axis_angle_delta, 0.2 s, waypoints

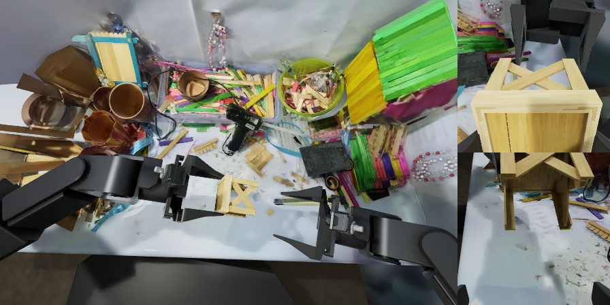R 336 -191 145, 8 95 -30, 100 -9 -1, 76. L 351 -65 178, 1 -96 -28, -100 -4 9, 62. Camera 314 -85 603, 27 3 -96, 15 -99 1

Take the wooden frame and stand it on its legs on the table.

right position: -0.3 -2.4 -0.3; rotation: -0.99 0.09 0.04 12.3; gripper: 7.8
left position: -0.3 0.0 -0.4; rotation: 0.97 0.17 0.18 11.4; gripper: 5.6
